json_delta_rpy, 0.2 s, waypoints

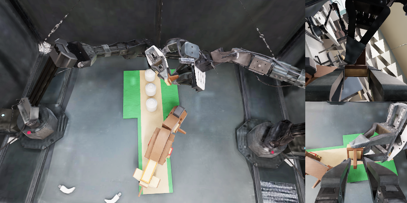R 141 -73 246, -1 76 -65, 100 2 0, 22. L 139 -48 242, -86 -45 22, 1 43 90, 30. Camera -260 -17 867, 44 2 -90, 8 -100 1

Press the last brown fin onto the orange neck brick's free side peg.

{"right": {"position": {"x": -3.5, "y": -0.5, "z": 4.6}, "rotation": {"roll": 0.0, "pitch": 0.3, "yaw": -0.2}}, "left": {"position": {"x": 0.3, "y": -0.4, "z": 0.2}, "rotation": {"roll": 0.4, "pitch": -0.3, "yaw": 0.0}, "grip": 0.00}}
